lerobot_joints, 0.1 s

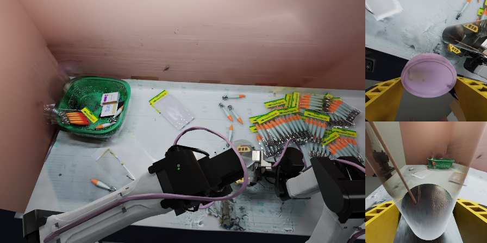R joints 5 119 29 74 -77 -19, 302 -124 73, 13 99 -6, 99 -13 5, 83. L joints -63 99 108 -86 -3 -88, 161 5 242, 13 -17 -98, 41 -89 21, 87. Camera 42 46 804, 50 3 -86, 5 -100 0
{"right_j1.pos": 4.6, "right_j2.pos": 119.5, "right_j3.pos": 29.4, "right_j4.pos": 73.6, "right_j5.pos": -77.3, "right_j6.pos": -19.2, "right_grip.pos": 88, "left_j1.pos": -63.3, "left_j2.pos": 99.0, "left_j3.pos": 107.6, "left_j4.pos": -86.4, "left_j5.pos": -2.5, "left_j6.pos": -88.1, "left_grip.pos": 92}

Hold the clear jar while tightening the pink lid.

{"right_j1.pos": 13.1, "right_j2.pos": 116.6, "right_j3.pos": 29.3, "right_j4.pos": 75.0, "right_j5.pos": -69.4, "right_j6.pos": -16.5, "right_grip.pos": 70, "left_j1.pos": -63.3, "left_j2.pos": 99.0, "left_j3.pos": 107.6, "left_j4.pos": -86.4, "left_j5.pos": -2.5, "left_j6.pos": -88.1, "left_grip.pos": 75}
